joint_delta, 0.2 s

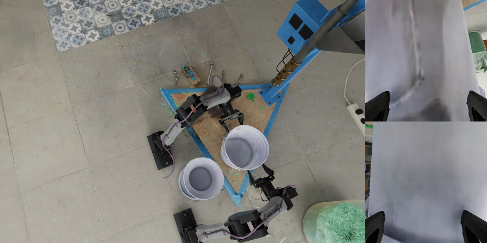R joints 3 132 98 -63 -78 73, 412 -47 140, -7 98 -20, -98 -10 -16, 73. L joints 14 124 95 -75 62 -65, 399 174 143, 10 -88 -46, 99 3 16, 72. Camera 42 10 1262, 10 26 -96, 94 -35 0

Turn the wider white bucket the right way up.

R505519495501492498499 L487509476524518485501
